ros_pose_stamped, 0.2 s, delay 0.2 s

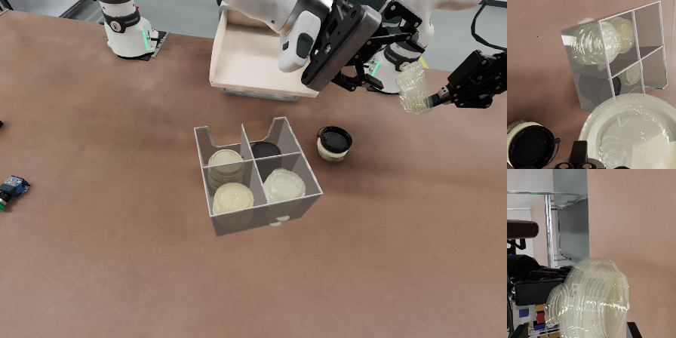R 518 245 349, -2 94 -35, 0 -35 -94, 76. L 518 344 294, 0 -71 -71, 4 -71 71, 1. Camera 932 5 567, -59 2 -81, -9 99 9
right_pose: {position: {x: 0.5175, y: 0.2449, z: 0.3492}, orientation: {x: -0.822, y: -0.006, z: 0.009, w: 0.569}}
right_gripper: {position: 0.0763}
left_pose: {position: {x: 0.5176, y: 0.3437, z: 0.2936}, orientation: {x: 0.923, y: 0.018, z: -0.005, w: 0.384}}
left_gripper: {position: 0.0013}

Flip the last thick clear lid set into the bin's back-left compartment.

right_pose: {position: {x: 0.5175, y: 0.2621, z: 0.3468}, orientation: {x: -0.820, y: -0.006, z: 0.006, w: 0.572}}
left_pose: {position: {x: 0.5165, y: 0.3345, z: 0.3100}, orientation: {x: 0.915, y: 0.008, z: 0.003, w: 0.404}}
left_gripper: {position: 0.0000}
